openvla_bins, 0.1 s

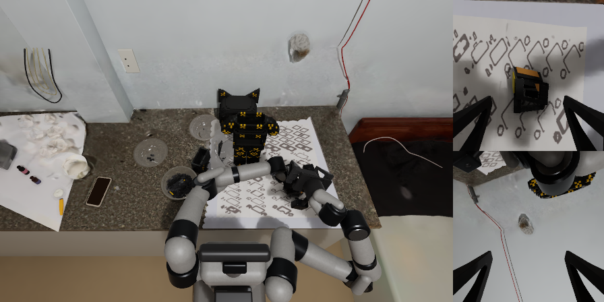R 258 52 817, -1 -59 81, -96 -22 -18, 89. L 318 147 1133, 52 41 75, 10 84 -54, 89. Camera 1140, 0 -54 -84

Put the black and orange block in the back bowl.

128 128 128 128 128 128 255 129 130 130 128 128 128 255
